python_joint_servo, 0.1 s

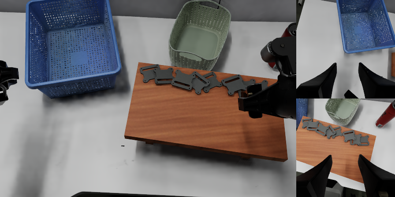R joints 30 67 -54 -12 50 24, 261 -185 243, 54 14 -83, 21 -98 -3, 55. L joints 14 67 -47 -11 47 7, 290 322 215, 49 -6 -87, 9 -99 12, 44. Camera -2 11 691, 48 2 -88, 5 -100 0
right.servo_j([0.520, 1.162, -0.947, -0.208, 0.870, 0.425])
right.gripper.move(0.055)
left.servo_j([0.244, 1.163, -0.824, -0.184, 0.819, 0.123])
left.gripper.move(0.044)

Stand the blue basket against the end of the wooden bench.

right.servo_j([0.601, 1.315, -1.022, -0.264, 0.842, 0.499])
left.servo_j([0.292, 1.443, -0.933, -0.238, 0.763, 0.101])
left.gripper.move(0.042)
